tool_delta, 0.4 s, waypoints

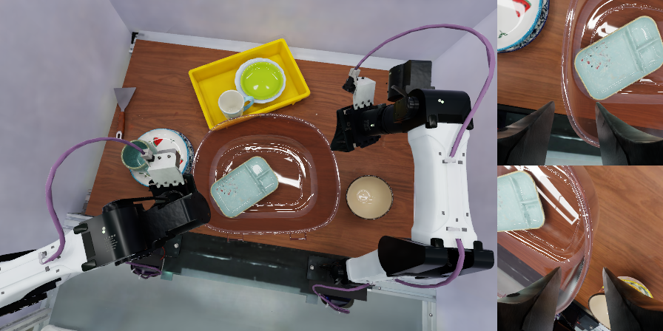R 232 585 187, -41 89 21, 87 31 38, 44. L -157 582 46, 6 82 57, 99 -14 10, 43. Camera 794, -2 98 21, 100 2 0

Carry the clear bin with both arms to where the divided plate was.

R472486478499498500499 L506493493504500496501
